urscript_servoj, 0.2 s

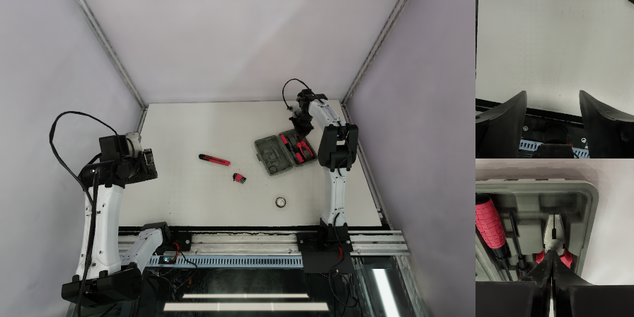R joints 4 137 119 -64 -3 -15, 470 -273 37, 17 5 -98, 34 -94 1, 0. L joints 11 53 62 -66 -2 -1, 196 345 208, 55 12 -82, 21 -98 0, 60. Camera -120 2 851, 51 2 -86, 0 -100 -3
servoj([0.0698, 2.3926, 2.0783, -1.1095, -0.0483, -0.2677]) # right
rq_move(255) # right
servoj([0.1871, 0.9319, 1.0897, -1.1446, -0.0322, -0.0107]) # left
rq_move(81) # left

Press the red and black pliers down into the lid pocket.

servoj([0.0664, 2.4178, 2.0924, -1.1216, -0.0505, -0.2619]) # right
